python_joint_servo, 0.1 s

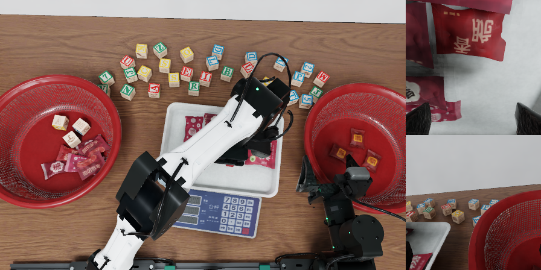R joints 3 0 2 -6 -1 5, 240 -237 186, 100 6 -7, 5 -100 -9, 100. L joints -47 123 114 -88 -8 47, 284 -7 138, 1 20 -98, -100 6 0, 66. Camera 27 70 913, 35 -4 -94, -1 -100 4
right.servo_j([0.050, 0.005, 0.027, -0.100, -0.025, 0.096])
right.gripper.move(0.100)
left.servo_j([-0.813, 2.150, 1.982, -1.542, -0.144, 0.826])
left.gripper.move(0.066)

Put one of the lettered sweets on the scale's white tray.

left.servo_j([-0.638, 1.776, 1.590, -1.392, -0.080, 0.851])
left.gripper.move(0.068)
